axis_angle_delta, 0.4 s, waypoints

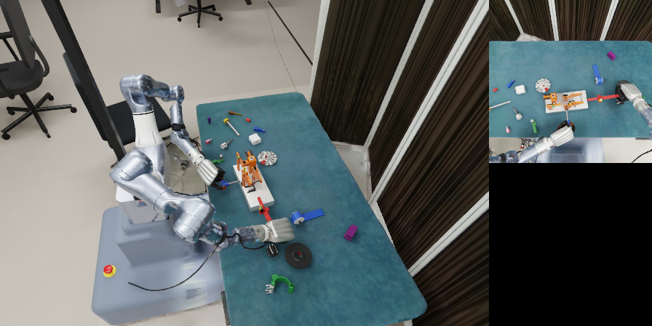R 439 -287 98, -12 64 -76, 99 14 -3, 15, tips -19 100 101, -39 115 130, -34 77 77, -48 82 64, -65 80 58. L 279 7 70, 58 -7 -81, 13 -98 17, 41, tips -5 96 120, 12 127 148, 13 82 71, 32 78 72, 49 80 66. Camera 225 -829 1142, 12 65 -75, 98 -19 -1

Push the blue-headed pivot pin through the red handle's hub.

right position: -1.7 13.9 -2.9; rotation: 0.87 -0.40 -0.29 0.7; gripper: 0.0; thumb: 0.0 0.0 0.1; index: 0.0 0.0 0.0; middle: 0.0 0.0 0.0
left position: 0.3 -0.1 0.0; rotation: -0.25 -0.96 0.11 0.3; gripper: 0.0; thumb: 0.0 0.0 0.0; index: 0.0 0.0 0.0
